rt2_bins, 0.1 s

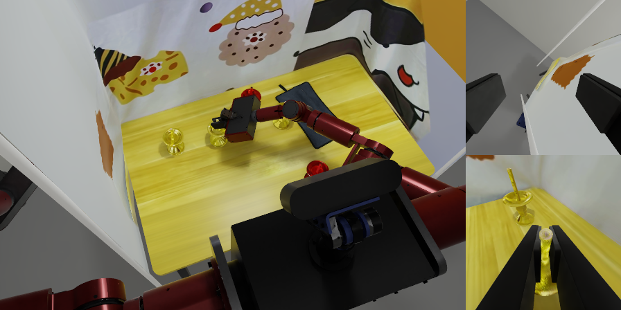R 573 30 106, 42 73 -53, 86 -50 0, 7. L 351 507 428, 58 1 -82, 49 -80 34, 78. Camera -89 196 1169, 44 -15 -88, -32 -95 0

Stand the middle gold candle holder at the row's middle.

0 128 128 132 128 128 128 255 128 128 128 128 128 128 3
